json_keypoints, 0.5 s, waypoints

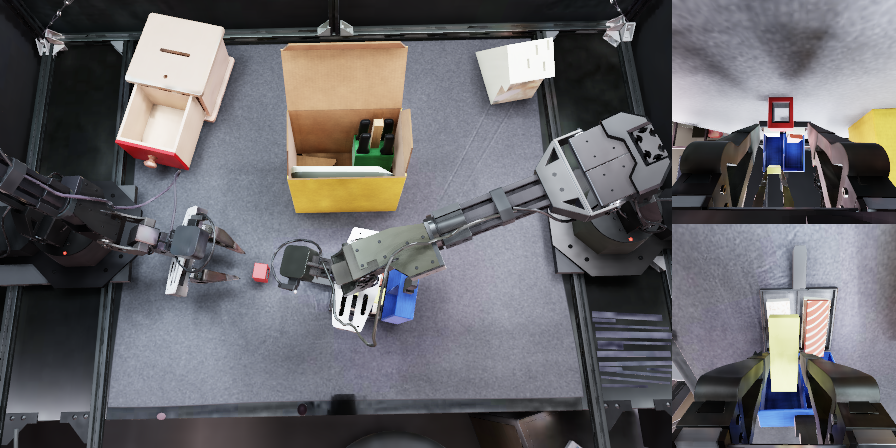R -130 -24 106, 1 -3 -100, 97 -23 2, 25. L -68 191 45, -16 -80 -58, 98 -19 0, 43. Camera -285 9 1010, 29 0 -96, -2 -100 -1
{"right": {"points": [-131.6, -21.3, 226.4, -152.3, -19.2, 106.0, -108.4, -29.6, 106.8]}, "left": {"points": [-49.4, 286.5, 114.4, -37.2, 184.8, 44.5, -98.9, 196.6, 44.8]}}

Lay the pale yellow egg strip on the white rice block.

{"right": {"points": [-134.3, -20.4, 199.0, -143.7, -19.3, 79.0, -124.1, -23.2, 79.1]}, "left": {"points": [-49.3, 286.4, 114.6, -37.3, 184.7, 44.6, -99.0, 196.6, 44.9]}}
